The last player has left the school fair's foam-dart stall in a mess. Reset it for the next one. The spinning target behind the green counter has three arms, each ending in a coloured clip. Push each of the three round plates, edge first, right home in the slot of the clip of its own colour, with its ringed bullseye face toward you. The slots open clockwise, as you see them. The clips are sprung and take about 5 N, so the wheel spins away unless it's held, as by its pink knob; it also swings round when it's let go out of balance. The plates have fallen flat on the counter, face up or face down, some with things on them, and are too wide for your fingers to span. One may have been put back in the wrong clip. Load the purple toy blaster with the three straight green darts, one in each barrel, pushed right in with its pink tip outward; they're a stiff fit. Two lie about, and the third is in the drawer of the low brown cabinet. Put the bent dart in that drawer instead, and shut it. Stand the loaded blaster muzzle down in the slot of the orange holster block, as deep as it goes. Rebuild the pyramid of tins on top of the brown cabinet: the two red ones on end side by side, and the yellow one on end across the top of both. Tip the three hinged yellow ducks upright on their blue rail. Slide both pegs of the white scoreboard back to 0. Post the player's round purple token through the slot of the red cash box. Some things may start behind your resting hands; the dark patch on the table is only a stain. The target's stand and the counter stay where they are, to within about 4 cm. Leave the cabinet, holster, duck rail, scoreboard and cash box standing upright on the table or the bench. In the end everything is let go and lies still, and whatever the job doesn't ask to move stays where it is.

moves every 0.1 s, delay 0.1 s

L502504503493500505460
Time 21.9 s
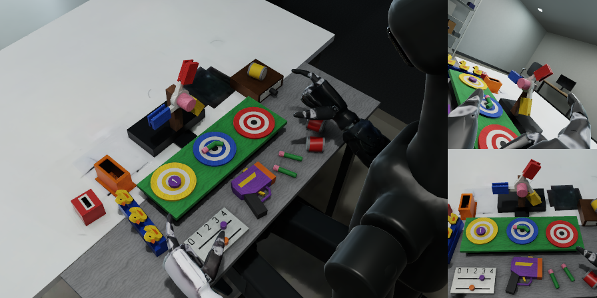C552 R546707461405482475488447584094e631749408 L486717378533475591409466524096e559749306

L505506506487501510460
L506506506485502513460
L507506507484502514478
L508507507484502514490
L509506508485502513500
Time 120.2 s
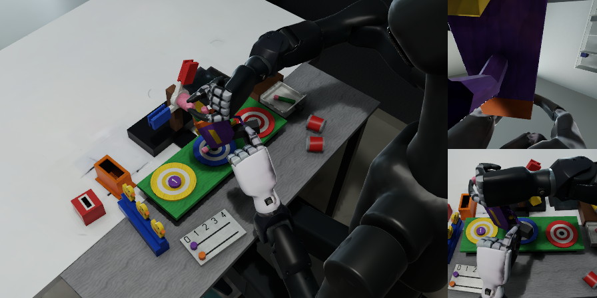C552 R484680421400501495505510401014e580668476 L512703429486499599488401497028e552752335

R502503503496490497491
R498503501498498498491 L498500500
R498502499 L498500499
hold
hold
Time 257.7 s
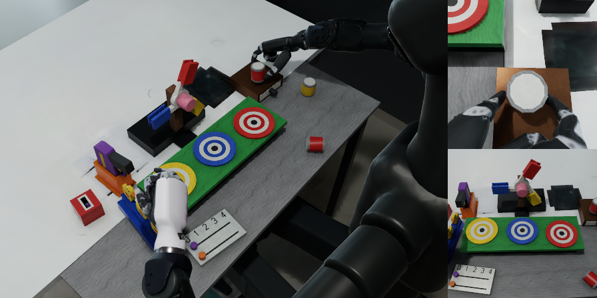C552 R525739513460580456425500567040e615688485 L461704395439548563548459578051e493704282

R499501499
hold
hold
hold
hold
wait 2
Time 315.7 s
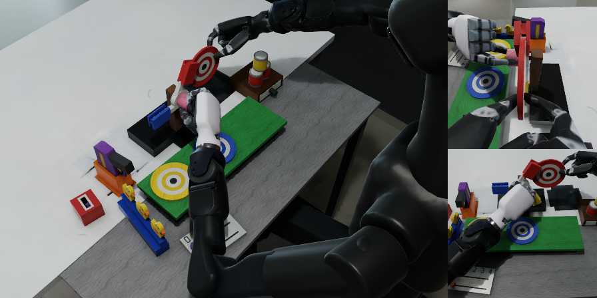C552 R493701489450552430421505561004e595667483 L476720466439548563548459578037e496727351

R490487481499496502500
R489487481499496502500
R488485479499496503500
R487484477498496503500
R488485477498496503500
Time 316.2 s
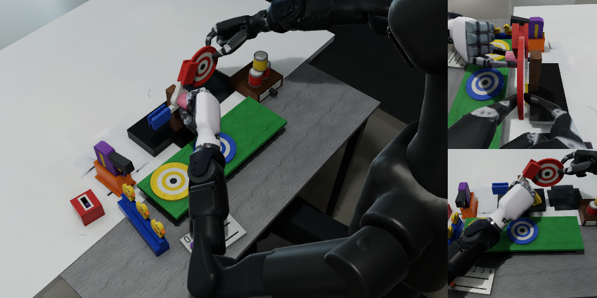C552 R492700488450553432422506562004e594666483 L476720466439549563547459578037e496727351

R489485477498495504500
R491488480498494505500
R492490482498494505500
R493491485498495505500
R494492486498495504500
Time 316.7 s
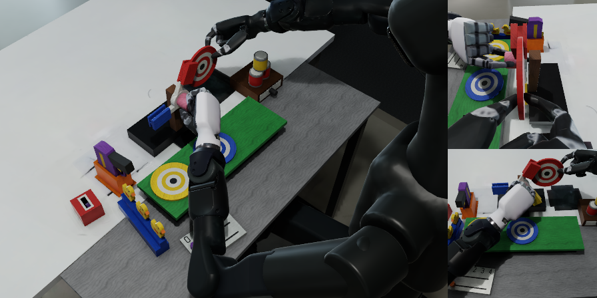C552 R491700488450553432422506562004e594665483 L476720466439549563547459578037e496727351

R495493488498495504500
R497495490499495503500
R497495490499496503500
R497494489499496503500
R497494489499497502500
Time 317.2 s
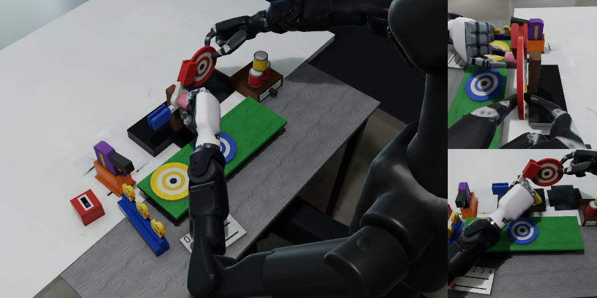C552 R491700488450552431421506561004e594666483 L476720466439549563547459578037e496727351

R497494489499497502500
R497494490499497502500
R497494490499496502500
R497494490499497502500
R497494491499497502500
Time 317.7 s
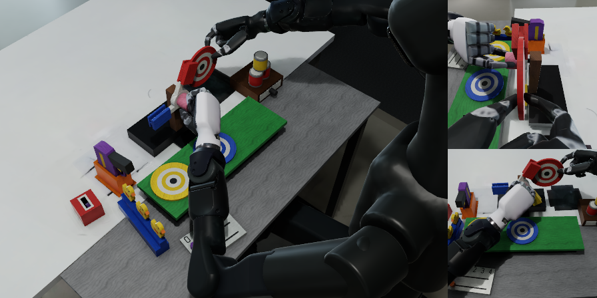C552 R491700488450552430421505561004e594667483 L476720466439549563547459578037e496727351

R497495492499497502500
R497495492499498502500
R497495492
R497495493
R497495493
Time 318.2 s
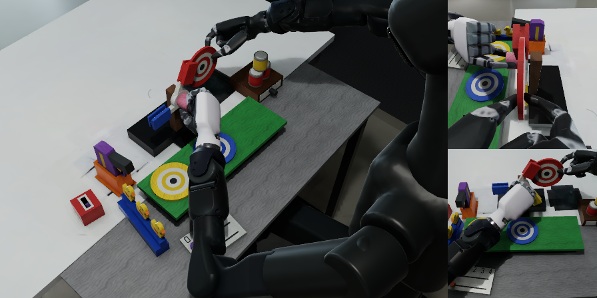C552 R491700488450551430421505561004e594667483 L476720466439549563547459578037e496727351

R497495493
R496495493
R497495493
R497495493
R496495492
R495494489
R493493486
R491492483
R490491481499497501500
R489490478499497501500
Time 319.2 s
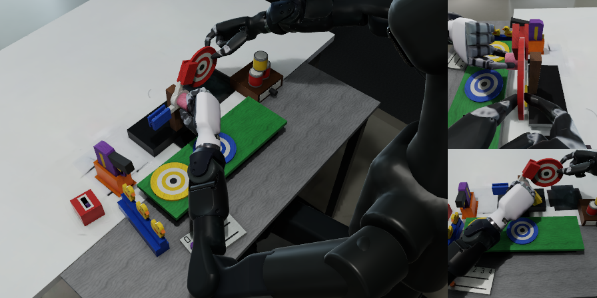C552 R491700488449552431421505562004e594666483 L476719466439549563547459578037e496727351

R488490476499497502500
R489490477498496502500
R490491479498495502500
R492493482498495502500
R494495485498495502500
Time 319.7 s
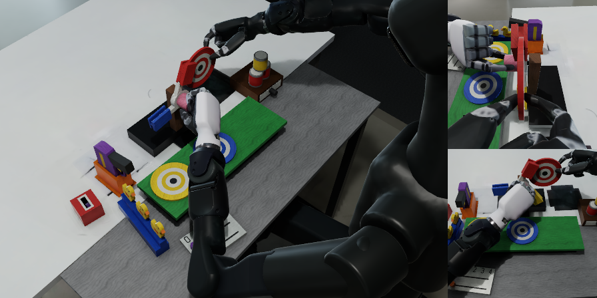C552 R490700487449553432422505563004e594666483 L476719466439549563547459578037e496727351

R495496487498495502500
R496497488499496502500
R497498490499496502500
R498500492499496502500
R498500493499497502500
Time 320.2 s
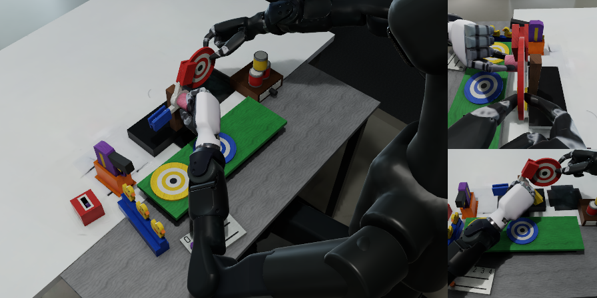C552 R490700487450552431421505561004e593666483 L476719466439549563547459578037e496727351

R497500492
R497499492
R497499492
R498499493
R497499493
R497499492
R497499492
R497499493
R498499493
R497499492
R497499492
R497499493
R498499493
R500500497499498500528
R502501502499498500528
R501502503500499500517
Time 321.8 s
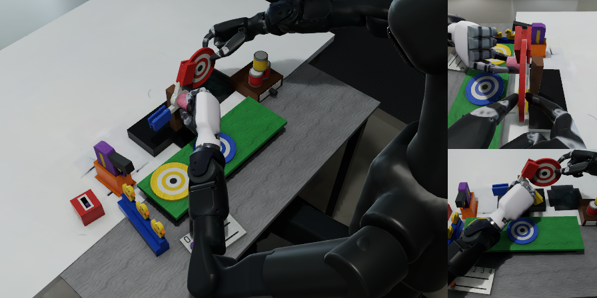C552 R490698484451549428418504558013e593667482 L476719466439548563547459578037e496727351

R504510514501503498505
R512505523501504497500
R519501529502504497500
R521499533502505497500
R517501531502505497500
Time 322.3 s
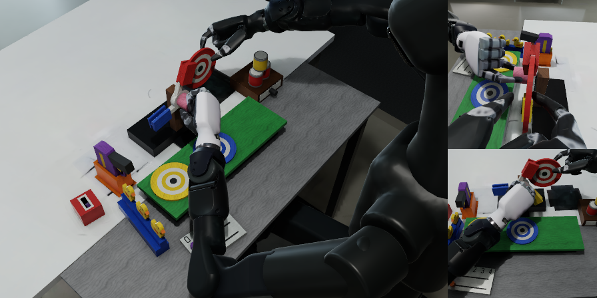C552 R491695484453547425416503554021e593666483 L476719466439548563547459578037e496727351

R515502528502505497500
R514502525502505497500
R514502525501505497500
R514503524501504497500
R512504523501504498500
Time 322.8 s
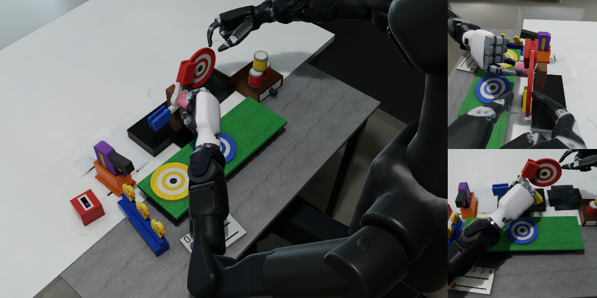C552 R495692488453547425416503555022e597665484 L476719466439548563547459578037e496727351

R511504523502505498500
R512505522502505497500
R512504521501505497500
R511505520501505497500
R509507518501504497500
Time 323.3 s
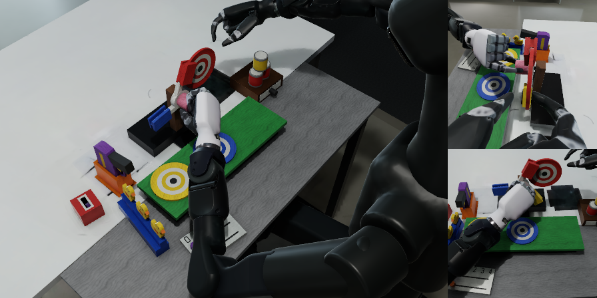C552 R497691491452547426417502555022e598664484 L476719466439548563547459578037e496727351

R507508516501504497500
R506508516501505497500
R506508515501505497500
R506508515501504497500
R505506512501503498500
